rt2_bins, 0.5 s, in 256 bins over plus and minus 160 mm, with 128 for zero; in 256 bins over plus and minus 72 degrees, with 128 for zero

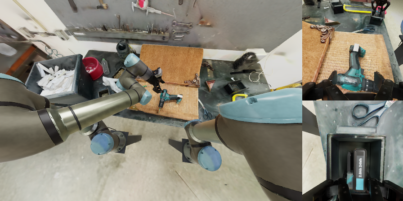R 227 -580 53, 0 1 -100, 97 -25 0, 38. L 425 -37 200, -1 -62 -78, -100 -1 2, 80. Camera 84 -10 765, 37 9 -92, 11 -99 -5

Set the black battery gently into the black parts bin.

0 128 128 128 128 128 128 104 128 128 128 128 128 128 23
